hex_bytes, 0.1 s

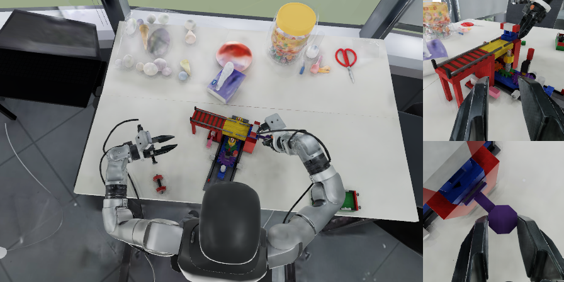R 212 896 383, -21 87 45, 90 -1 44, 24. L -110 835 348, 93 10 35, 35 0 -94, 25. Camera 993, 2 92 39, 100 -2 0

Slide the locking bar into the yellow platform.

8077F07FD81C82681AE17800800800800800800B61
